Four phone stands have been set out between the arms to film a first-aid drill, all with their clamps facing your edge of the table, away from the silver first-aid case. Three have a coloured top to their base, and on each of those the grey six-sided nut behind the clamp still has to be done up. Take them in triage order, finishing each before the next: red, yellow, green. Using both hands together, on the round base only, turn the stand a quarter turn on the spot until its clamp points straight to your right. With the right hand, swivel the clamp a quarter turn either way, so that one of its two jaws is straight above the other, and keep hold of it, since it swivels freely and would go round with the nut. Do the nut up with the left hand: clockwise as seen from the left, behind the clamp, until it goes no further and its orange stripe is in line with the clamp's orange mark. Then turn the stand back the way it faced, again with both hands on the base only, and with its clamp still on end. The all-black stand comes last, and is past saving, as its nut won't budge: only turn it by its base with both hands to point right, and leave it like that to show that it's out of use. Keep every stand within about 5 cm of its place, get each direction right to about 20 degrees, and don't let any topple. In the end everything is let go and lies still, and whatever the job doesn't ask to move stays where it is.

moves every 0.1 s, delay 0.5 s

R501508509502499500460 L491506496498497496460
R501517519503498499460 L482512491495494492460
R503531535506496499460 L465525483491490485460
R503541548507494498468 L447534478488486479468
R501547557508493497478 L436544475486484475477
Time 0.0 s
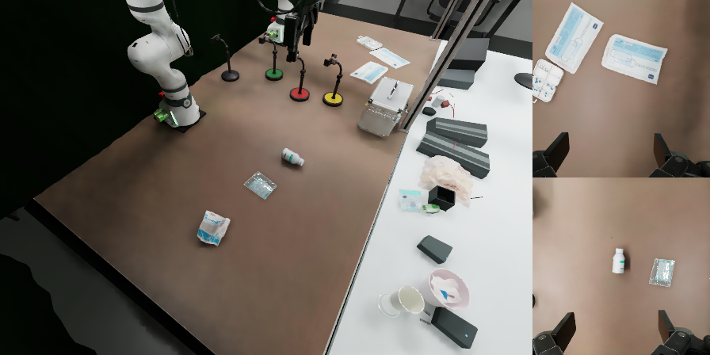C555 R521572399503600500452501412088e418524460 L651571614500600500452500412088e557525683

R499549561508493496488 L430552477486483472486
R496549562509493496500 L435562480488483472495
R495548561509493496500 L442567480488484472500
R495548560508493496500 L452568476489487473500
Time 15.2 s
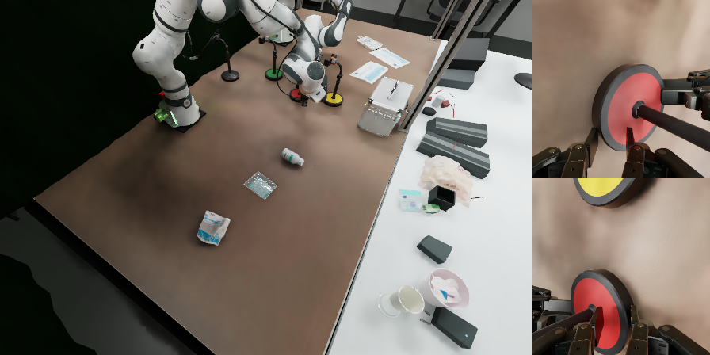C555 R550684513502579561500561421033e461553464 L544683534481577439487436424033e603581661

R496498499 L501499503
R498498499 L499499503
L499499503
L499500503
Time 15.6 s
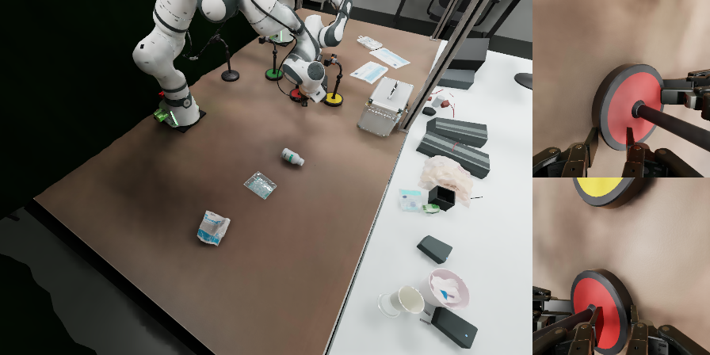C555 R550684513502579561499561421033e461553463 L545683534481577439488436424033e603581661

L499500503
R502501499 L499500503
R502502499 L500499502
R501502499 L501499502
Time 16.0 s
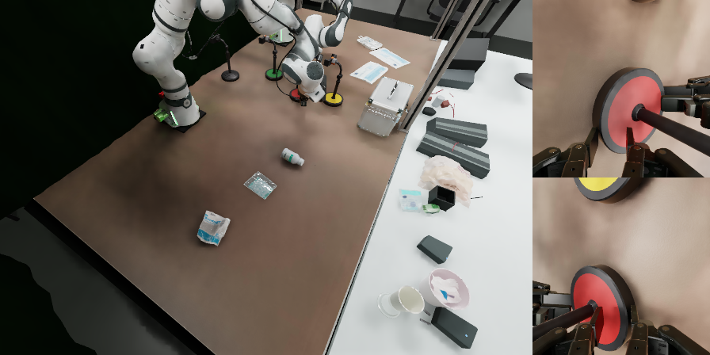C555 R548684513501579561499561421033e461552464 L546682534481577439488436424033e603581662

L502499501
hold
hold
hold
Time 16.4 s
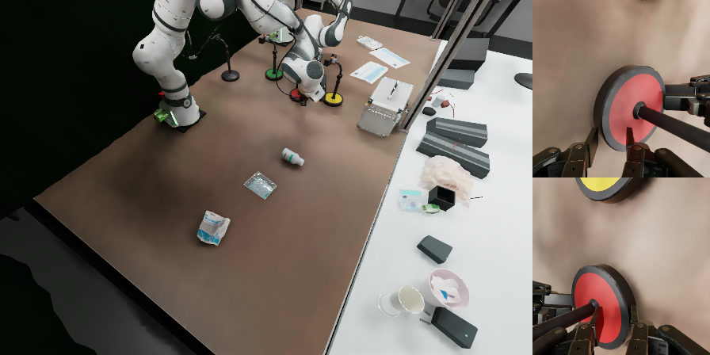C555 R548684512501580561499561420033e460551464 L545683535481577439488436424033e603581662

hold
hold
R499501508502499501500 L499502499
R496501516503498503500 L497506497499499499500
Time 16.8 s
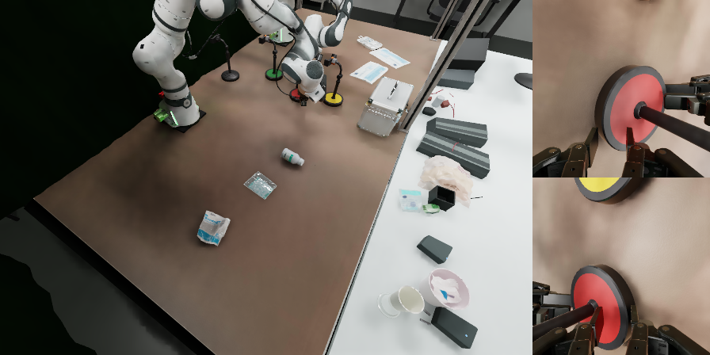C555 R549684512502580560499560420033e460551464 L545682535481577439488436424033e604581662

R496500520503498503500 L498503492
R497499523503498503500 L498500488
R499500521502499503500 L497501487
R502501521502499503500 L495501487e499509493
R505502522502499503500 L492501486e498511491
R509503523502498503500 L489501485500499500500
R513505524502498503500 L486502484
R515506525502498503500 L485502482
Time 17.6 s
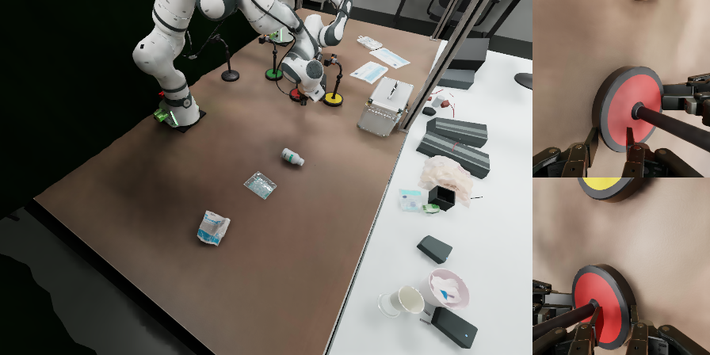C555 R548684513501579561499561421033e460552464 L545682535481576438486436425033e604581662

R516508526502498503500 L485503480
R516509528502498504500 L486503478500499501500
R513510529502498504500 L489504477500499501500
R511510529502498504500 L493505476
R506510528502497505500 L497505475
R503510527502497505500 L501506476500498501500
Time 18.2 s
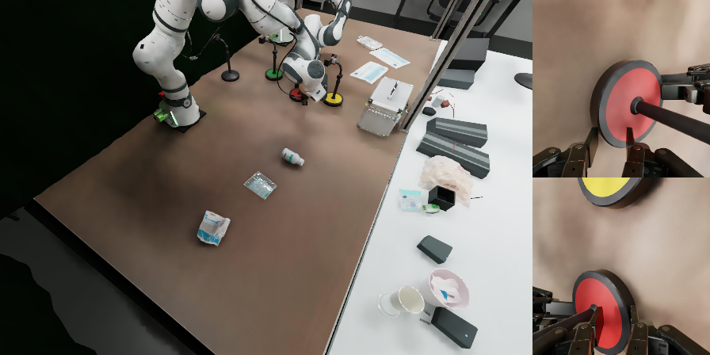C555 R551684514502579561500561421033e461553464 L543682535480576439485436425033e603581661

R500510525502497505500 L504506476
R497510524502497505500 L506506477
R495509523501497506500 L507506478
R494509522501497506500 L508506479
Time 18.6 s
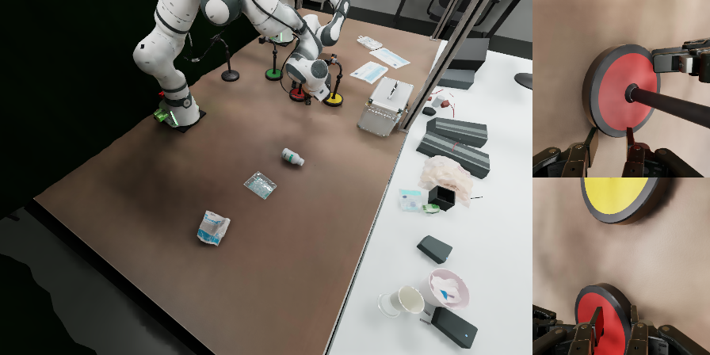C555 R555684515503579561500561421033e463555464 L539682535479576439483436425033e602581660

R493509522501497506500 L508506479
R493509522502497506500 L508506479
R492509522502497506500 L508506479
R492509522502497506500 L508506479
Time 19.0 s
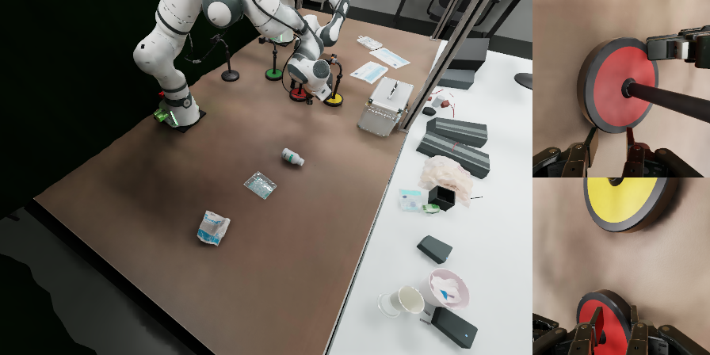C555 R557684516503579561501561421033e464556465 L537682534478576439483436425033e602582659

R493506516502497506500 L508505485
R493504510502497506500 L507503491
R494501503502497506500 L505501499
R496499496501498506500 L503499506
R499495492501498505500 L499495511
R504491488501498505500 L495492514501497500500
R504488486503498504500 L496490510503501497500
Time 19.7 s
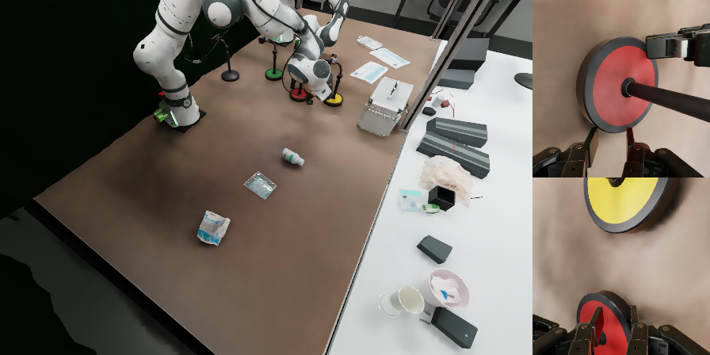C555 R557684516503579561501561421033e464557465 L537682534478576439483435425033e602582659

R501486486506499504500 L498489505504505493500e493478500
R497483484510499503500 L502482501505514487500e484463496
R493480482514500502500 L504475500506520483500
R492474482518500501500 L506468501504525481500
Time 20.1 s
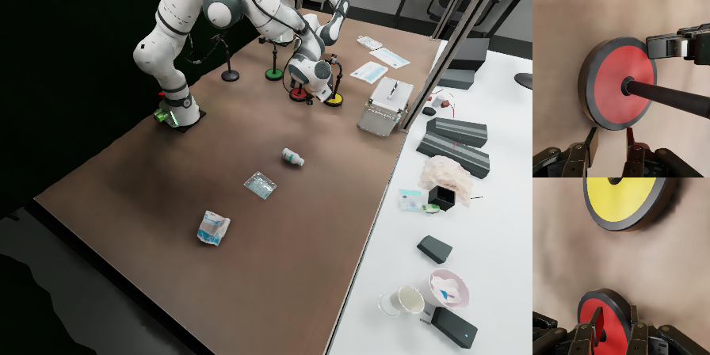C555 R557683516501578563501563422033e464557464 L537681535478575438483435426033e603581660

R490471482520500501500 L507463503501528480500
R488469482520500500500 L510460506499530482500
R487469483520500500500 L513460510498531483500
R486468484520500500500 L518459511497532486500
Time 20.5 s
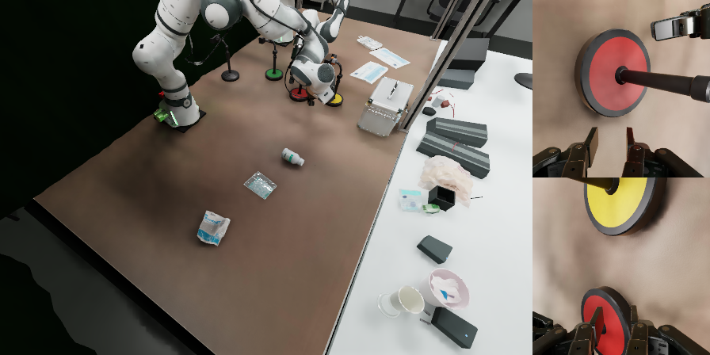C555 R558680511500575567499567425033e464557460 L535676537476577441473437427033e602577662

R485467485520500499500 L520458511496533489500
R484465485520500499500 L520457506497534493500
R484465484520500499500 L518456501497536497500
R483463484520500499500 L515457493499537502500
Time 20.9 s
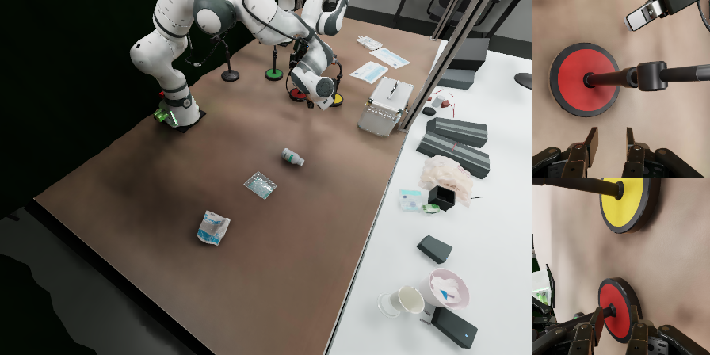C555 R556673504502562579498579438033e461557452 L536663536474581447443443441033e599567664

R483462485520501499500 L514458484500538505500e518549491
R483461488520501499500 L511463476501538508500e509549471
R482461490520501499500 L507467470502538509500
R482460495519500499500 L501475463502538510500
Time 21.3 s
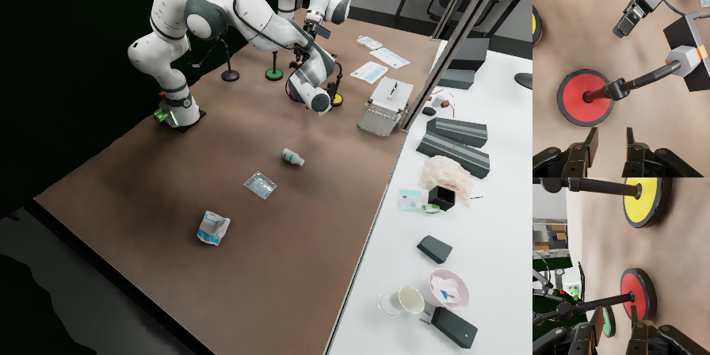C555 R553664498504546589498589454033e458556444 L544649538472583452419452465033e602565673

R482460498519500499500 L495481458502539511500
R483463503518500499500 L490489458502535511500
R484466506516500499500 L487495460501532511500
R487473508513500499500 L487501469501525510500
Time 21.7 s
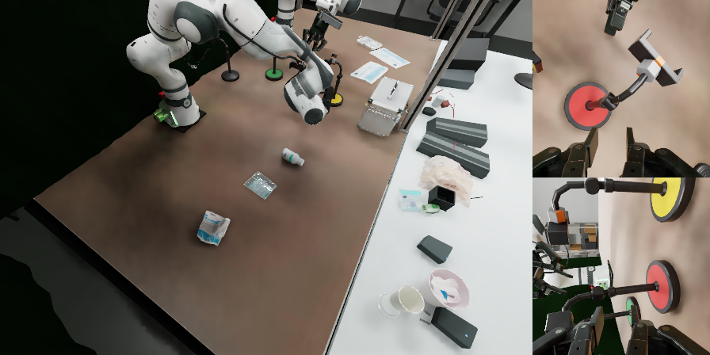C555 R549654493507528596498596472033e454556437 L552636535460584463411455496033e605572674

R489478508510499499500 L490504477501520510500
R491484505506499500500 L494506487502513509500
R493488503504498500500 L497507495503508508500
R495490501 L498507500504505507500
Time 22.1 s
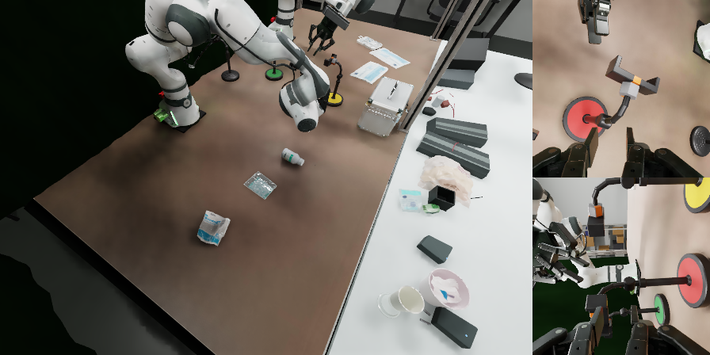C555 R545644492509511599499599489033e451556433 L553629524449583479415454526033e600579658

R495491500 L498507504504504507500
R495491499 L497507505504504506500
R496492499 L496508505504504506500
R497493499 L496508503503502505500
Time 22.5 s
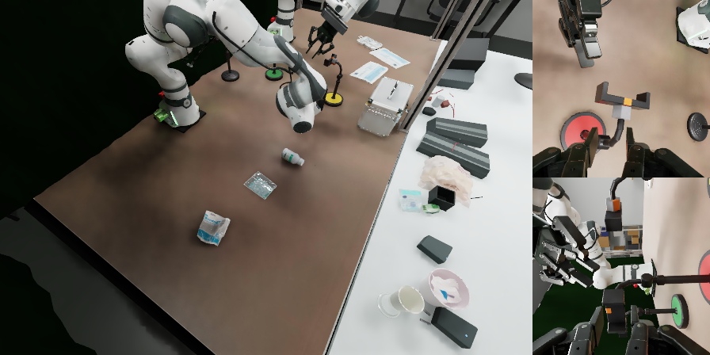C555 R543640494510502599500600498033e450556432 L551628516444582487422453541033e592583645

R498495499 L497506500502501504500
R499497500 L499503500
hold
L501498500
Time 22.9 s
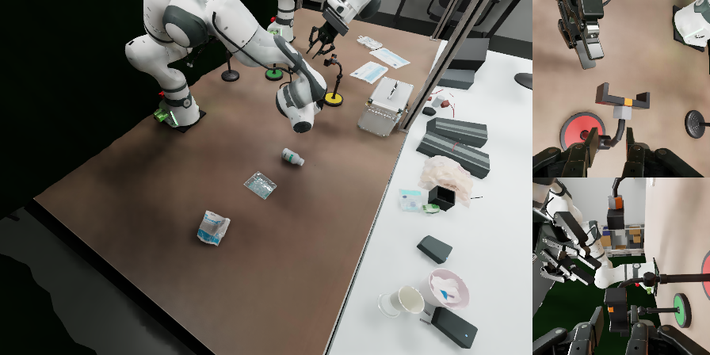C555 R543639494509501600500600499033e450556432 L551628517442581490424451542033e591584643

L501497501
L501498501
L501498501
L501498501
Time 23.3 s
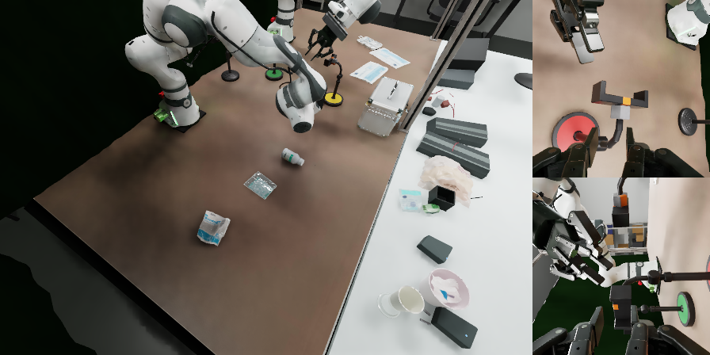C555 R542637494509500600500600500033e450556431 L550630517438578492427446542033e590586642

L501498501
L501498501
L501499501
L500499502
L500501502
L500501502
L500502502
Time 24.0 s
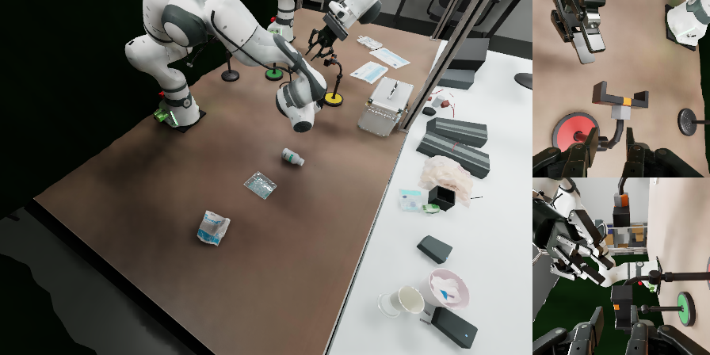C555 R542637494509500600500600500033e450555431 L550630517438578492427446542033e590586641

L500502501
hold
hold
hold
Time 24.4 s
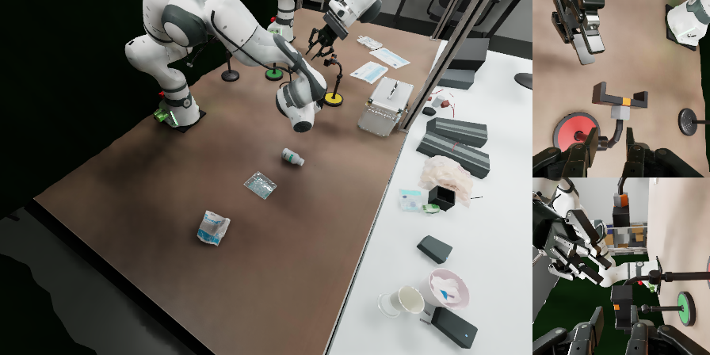C555 R542637494508500600500600500033e450555432 L550629517438578492427447542033e590586641

hold
R501502509499502499516
R502503519499505499516
R503504528498506498514
R505503533498507497500
R505502531498506497500
R505501527498505498500
R505500519499504498500
R505500513499504498500
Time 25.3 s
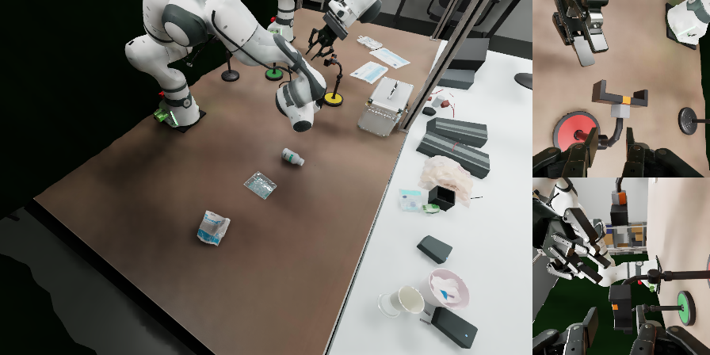C555 R542638496509500600499600500047e450555432 L550630517438578492427447542033e590586642

R505500506499504498500
R505500502499504498500
R505500501499504498500
R505500500499504498500
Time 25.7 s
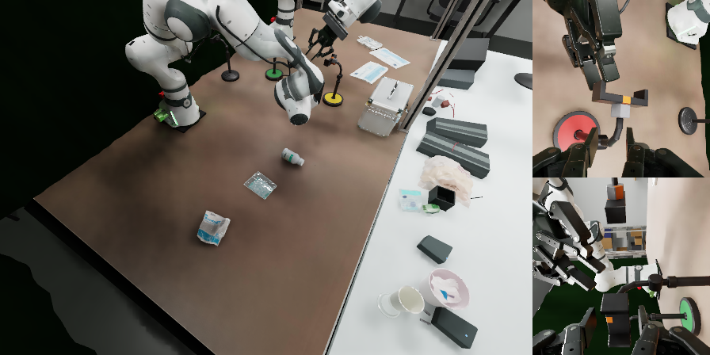C555 R542638505511501599500600499049e450553435 L550630517438578492427447542033e590586642

R505500501499504498500
R504500501499503498500
R502499501
hold
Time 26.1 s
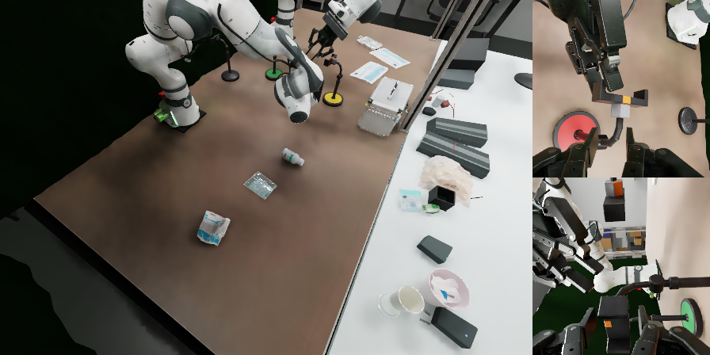C555 R542639508511501599499600499049e450553436 L550630517438578492427447542033e590586642

hold
R500500500500500500460
R500500500501500500460
R501500500501500500460
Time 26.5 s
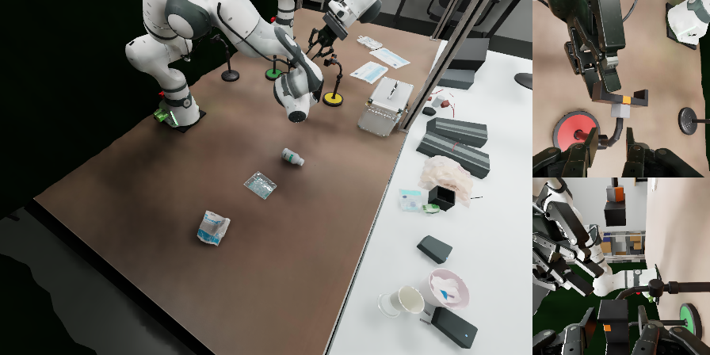C555 R543639508514501599501600498049e450552436 L550630517438578492427447542033e590586642

R501500500501500500465
R500501500501499500469
R500501500501499500469
R500501500501499500469
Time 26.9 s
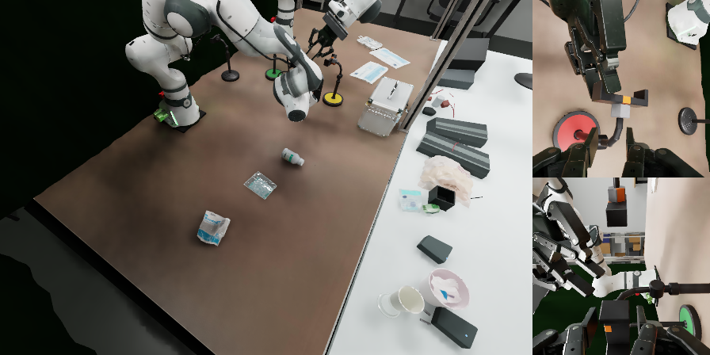C555 R543638508515502599502600498041e450551437 L550630517438578492427447542033e590586642

hold
hold
hold
hold
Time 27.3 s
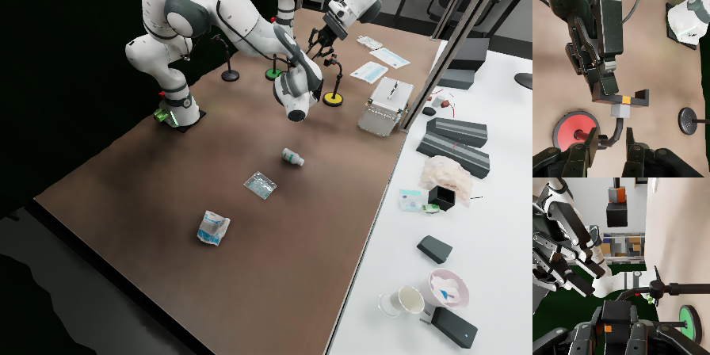C555 R543638508515502599502600498032e450551437 L550630517438578492427447542033e590586642

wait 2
R500500500497500495490
R500498500494500490490
R499496500488500482490
R498495500483500476490
R497494501478500472490
R496494501476501470490
R494494502475502470490
R492494501475503470490
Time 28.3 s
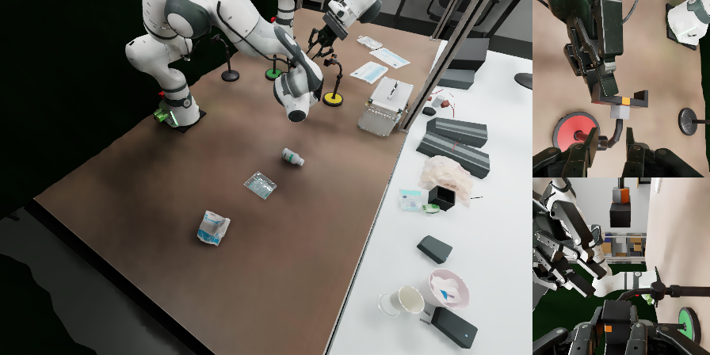C555 R544638508515501599507600498031e450551437 L550630517438578492427447542033e590586642

R490495501475503470490
R489496501475504470490
R488497501475504469490
R488497501475504469490
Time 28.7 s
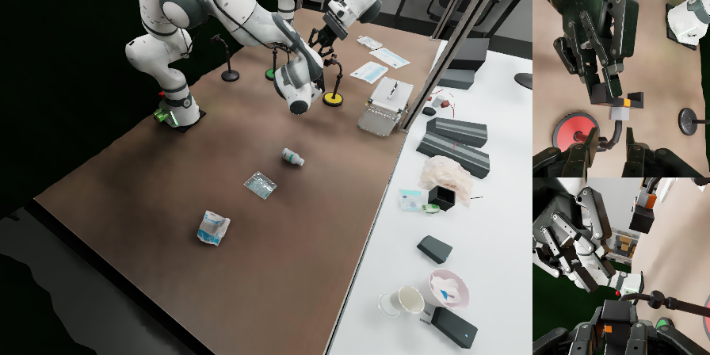C555 R544636508516512598533593484031e447546441 L550630517438578492427447542033e590586642

R487498501475504470490
R486499501475504470490
R486500500475504470490
R485501500475504470490
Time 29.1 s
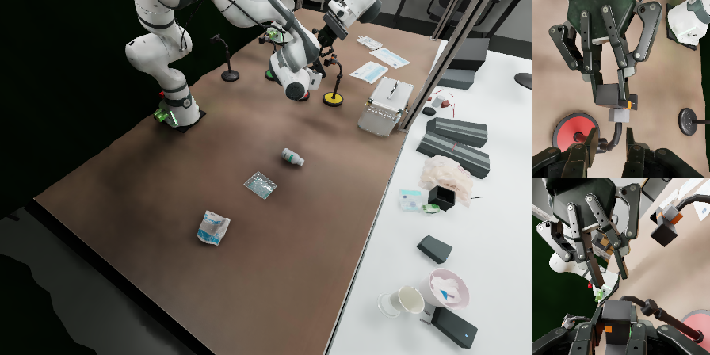C555 R544634509522525594559574467031e440538448 L550630517438578492427447542033e590586642

R486502499477504473490
R487502498478504476490
R488503497482503481490
R489503496485503486490
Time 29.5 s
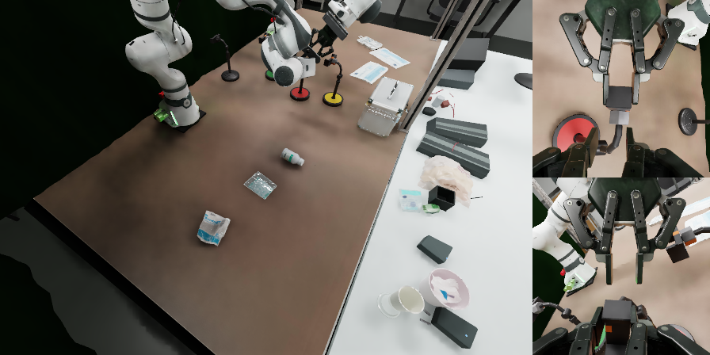C555 R542633511532534588577545455031e432530456 L550630517438578492427447542033e590586642

R490504495489503491490
R491504494492503495490
R492504494494503498490
R492504494494503499490
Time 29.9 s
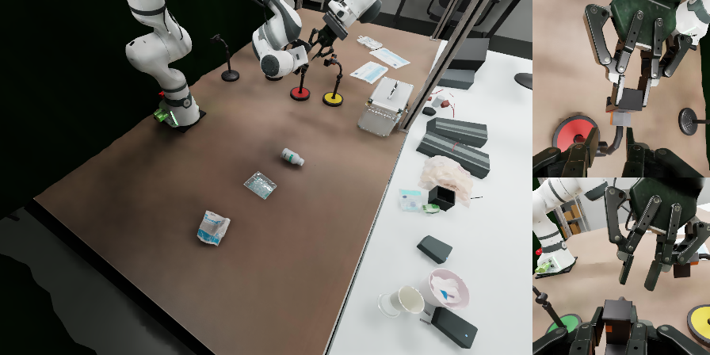C555 R541632512544538582584514448031e425526464 L550630517439578492427447542033e590586642

R492504494495503500490
R492504494495503500490
R493504494495503500490
R493504494495502500490
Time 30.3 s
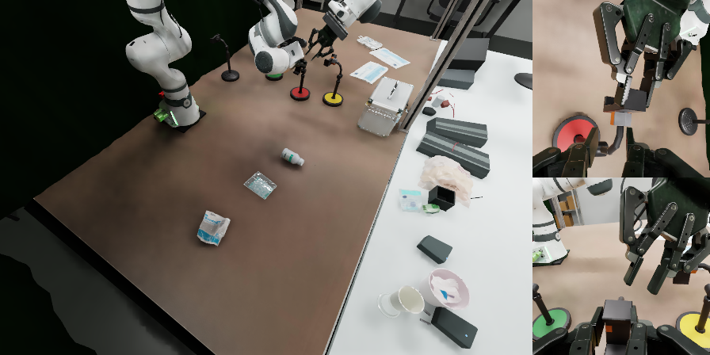C555 R540632513548538579585503447031e423525468 L550630517439578492427447542033e590586642

R495504495497501501490
R497503496
R499503498
R500503499
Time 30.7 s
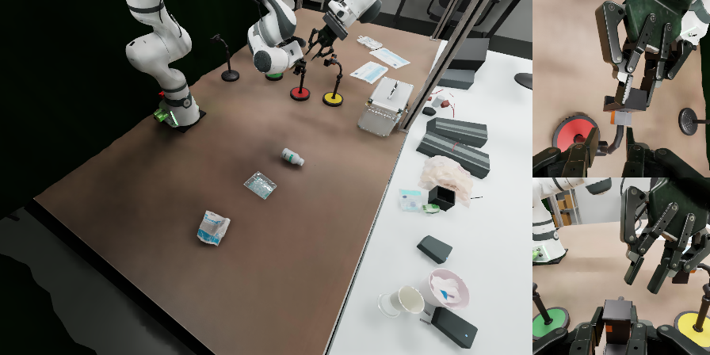C555 R539632513549539578584501446031e422524469 L550630517439578492427447542033e590586642

R501502500
R501502500
R501502500 L492506500500501500516
R501502500 L484512500500503500516
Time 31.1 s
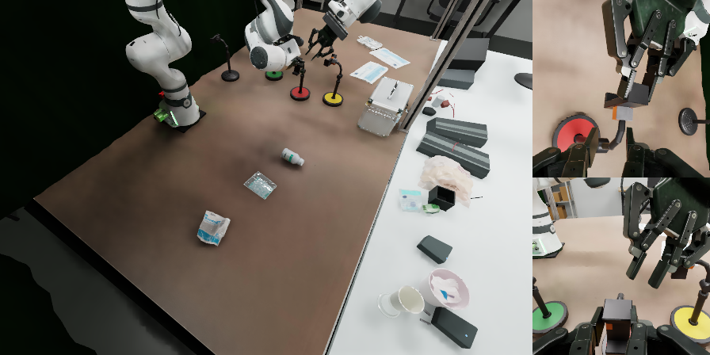C555 R538632511550542575583499445031e419523471 L550630517439578492427447542033e590586642

R501502500 L477519500500504500513
R501502500 L472522500499504500500
R501502500 L475523500499503500500
R501502500 L479521501
